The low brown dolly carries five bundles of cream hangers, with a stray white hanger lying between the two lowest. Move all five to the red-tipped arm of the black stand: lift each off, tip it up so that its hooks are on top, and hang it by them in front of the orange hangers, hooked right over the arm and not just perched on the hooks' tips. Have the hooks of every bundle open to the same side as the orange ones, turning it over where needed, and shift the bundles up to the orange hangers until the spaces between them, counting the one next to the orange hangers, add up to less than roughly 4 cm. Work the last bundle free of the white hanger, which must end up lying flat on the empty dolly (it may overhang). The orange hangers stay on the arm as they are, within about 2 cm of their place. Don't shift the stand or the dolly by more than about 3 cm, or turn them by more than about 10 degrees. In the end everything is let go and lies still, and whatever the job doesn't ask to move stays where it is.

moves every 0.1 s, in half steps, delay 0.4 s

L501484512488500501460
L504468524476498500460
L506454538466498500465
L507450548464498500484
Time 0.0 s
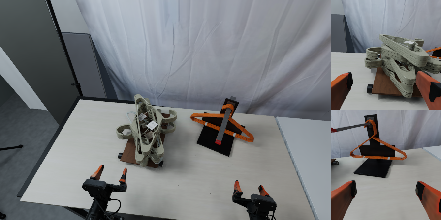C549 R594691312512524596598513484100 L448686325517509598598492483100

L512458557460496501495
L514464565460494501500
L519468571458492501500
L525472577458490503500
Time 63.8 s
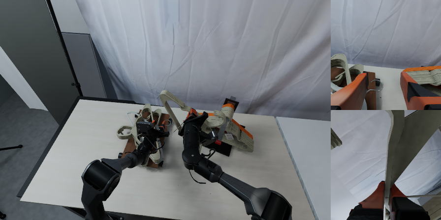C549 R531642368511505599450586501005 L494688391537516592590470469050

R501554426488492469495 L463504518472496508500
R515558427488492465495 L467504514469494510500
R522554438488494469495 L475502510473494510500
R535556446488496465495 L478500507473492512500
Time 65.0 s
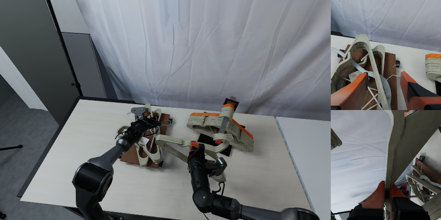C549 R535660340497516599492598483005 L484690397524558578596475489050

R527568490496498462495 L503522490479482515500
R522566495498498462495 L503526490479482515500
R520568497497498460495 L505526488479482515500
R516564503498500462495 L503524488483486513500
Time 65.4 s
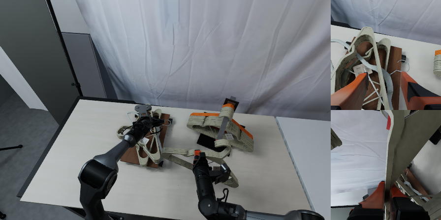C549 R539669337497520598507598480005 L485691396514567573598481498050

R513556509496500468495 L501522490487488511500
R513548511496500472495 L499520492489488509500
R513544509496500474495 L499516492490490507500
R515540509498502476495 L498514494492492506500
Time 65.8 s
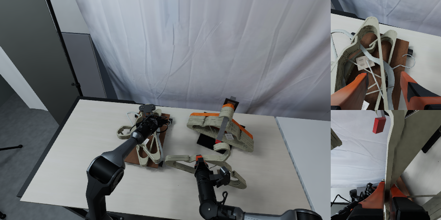C549 R542677336498523597521595478005 L487694395502575566599490508050

R515538509499502478495 L498512494494494506500
R517536509497502480495 L498512494494494506500
R516536507497502480495 L498512494494494504500
R516536507497502480495 L498510494492494505500
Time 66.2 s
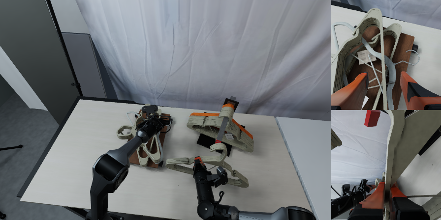C549 R541683337498524597531592478005 L488697393495579561599495514050

R516530505499502482495 L498508496494496504500
R518524505499504486495 L498506496
R518520503499504488495 L498506496
R518518503499504488495 L498504496
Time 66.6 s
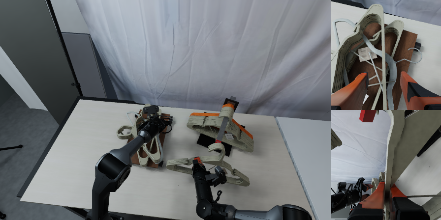C549 R541685338498525597535591477005 L488698393492580559599497517050

R518518501499504488495 L498504496
R518518501497504488495 L498504498
R516514501499504490495
R512508501500504494495
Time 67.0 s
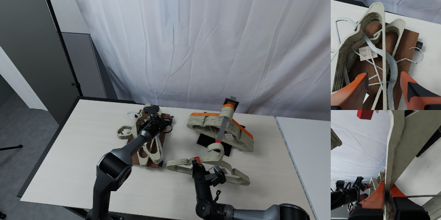C549 R541686338498525597537590477005 L488699393491581558598499518050

R508504501
R506500502
R504498500
hold
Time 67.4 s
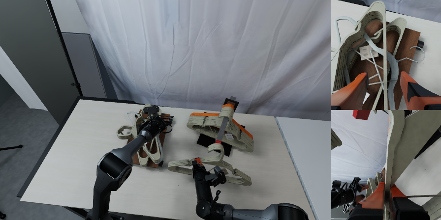C549 R542689338500526597540589476005 L488699393490581557598499518050

hold
hold
hold
hold
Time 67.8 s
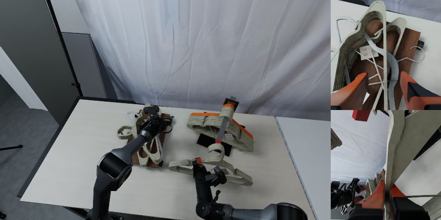C549 R543689338501526597541588476005 L488699393490582557598499518050

R506500530510506497495
R514502559518512493495
R509498552516510495495
R510492557514508499495
R516490567512510501495
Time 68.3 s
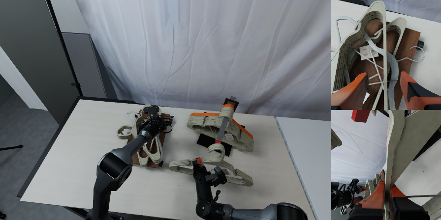C549 R544689339503525597542588476005 L488699393490582557598499518050

R518492569512512503495
R521502571512508501495
R521514573512502501495
R518514565512498501495
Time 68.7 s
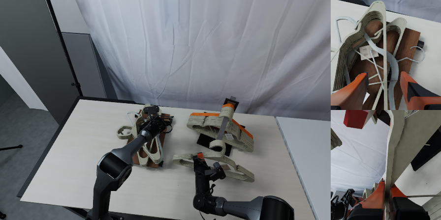C549 R548690349511519598544587478005 L488699393490582557598499518050

R516514569510496503495 L499526510
R517514573510496503495 L499552518
R512510563508496503495 L499556520
R514502565510502501495 L495554520
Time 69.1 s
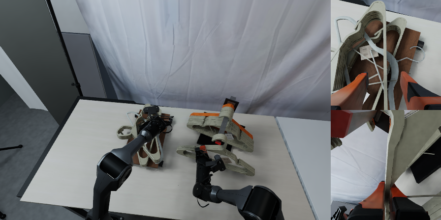C549 R553694360516514598544587480005 L488699393490582557598499518050

R521492573512510501495 L491550521
R525488573512512501495 L493544518
R526486568508514501495 L493536514
R524486561506512500495 L493526510500500500500
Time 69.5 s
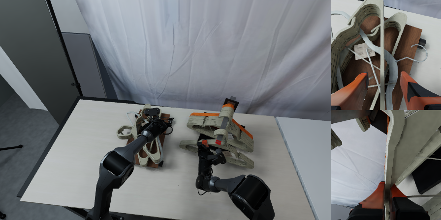C549 R557697369516512598545588482005 L489706394491582556598499518050

R522488555504510500495 L493520508
R517492545502510502495 L492516506
R512494531500506502495 L494512504
R508494526 L496508502
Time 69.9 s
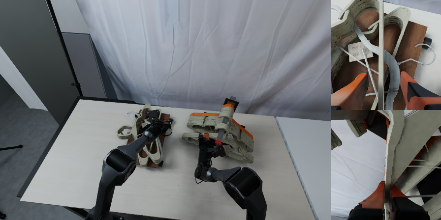C549 R562697381524507597544588483005 L489713397491582556598499518050

R508496524 L494506502
R508494524 L494506502
R506494524 L494506502
R504492524 L494506502
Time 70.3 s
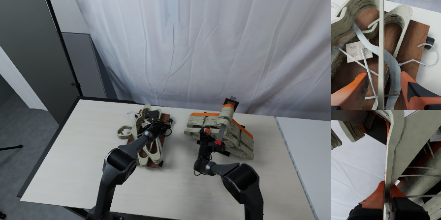C549 R564698387528507596543588481005 L489714398491582556598498519050

R501494522 L496504500
R501496522 L496504500
R499496516
R499494512
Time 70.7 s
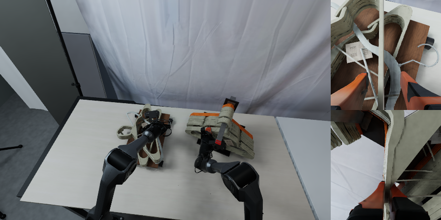C549 R566698390529507595543588480005 L488714398491582556598498519050

R497494508
R497492508
R496492506
R496492506
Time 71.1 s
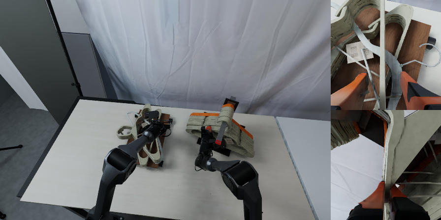C549 R567699391529507595543588480005 L488715398491582556598499518050

R496492506
R496492504
R498494502
hold
hold
